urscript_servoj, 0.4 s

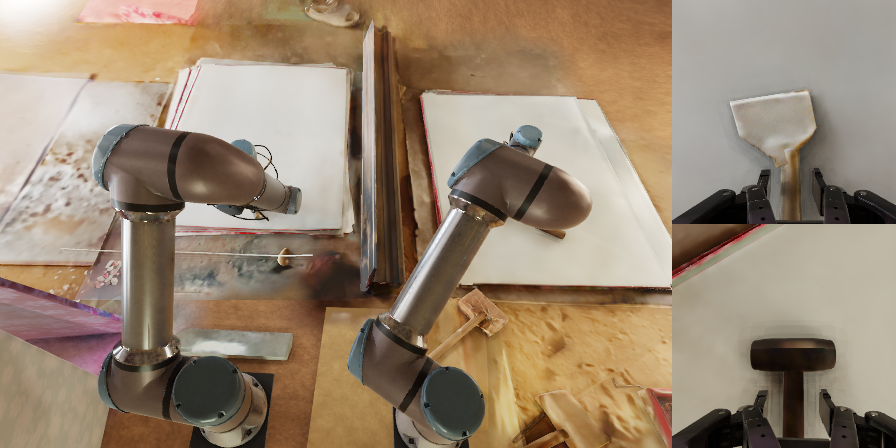R joints 57 -34 73 -129 -89 86, 709 -522 38, 0 0 -100, 88 -48 0, 50. L joints 82 -48 106 -161 -82 149, 665 306 58, 23 11 -97, 43 -90 0, 41. Camera -138 -9 1108, 56 2 -83, 5 -100 1
servoj([0.9946, -0.5957, 1.2701, -2.2469, -1.5620, 1.5007]) # right
rq_move(109) # right
servoj([1.4388, -0.8370, 1.8480, -2.8092, -1.4280, 2.5949]) # left
rq_move(135) # left

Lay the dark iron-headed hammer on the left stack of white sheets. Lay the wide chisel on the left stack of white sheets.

servoj([0.9946, -0.5785, 1.2719, -2.2676, -1.5620, 1.4999]) # right
rq_move(120) # right
servoj([1.4366, -0.8129, 1.8493, -2.8319, -1.4278, 2.5939]) # left
rq_move(146) # left
